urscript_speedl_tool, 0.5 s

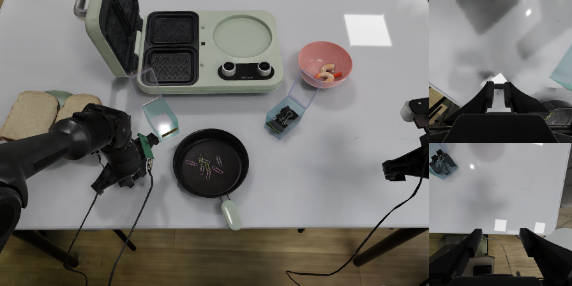R 351 532 233, 9 97 24, 99 -11 9, 70. L -173 667 274, 0 100 0, 66 0 75, 16. Camera 680, 0 88 47, 100 0 0

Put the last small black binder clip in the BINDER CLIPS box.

speedl(in_tool([-0.001, -0.001, -0.001, -0.01, -0.01, -0.01]), a=5) # right
rq_move(42) # right
speedl(in_tool([0.000, -0.002, 0.000, 0.01, 0.01, 0.00]), a=5) # left
rq_move(231) # left
